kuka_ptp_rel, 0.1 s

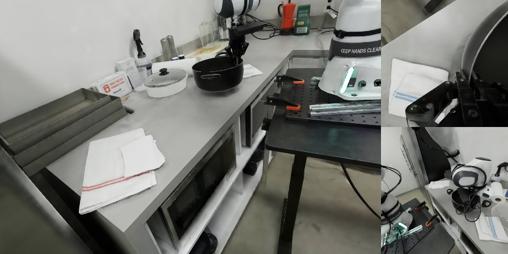R joints -24 25 -10 -134 14 158 -5, 416 -284 108, -1 3 -100, 64 77 2, 9. Camera 117 724 439, 46 -71 -54, -88 -44 -17

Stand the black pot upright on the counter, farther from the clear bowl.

PTP_REL {A1 -0.24, A2 0.44, A3 0.27, A4 0.07, A5 0.32, A6 0.37, A7 -0.38}
GRIP(0.1)
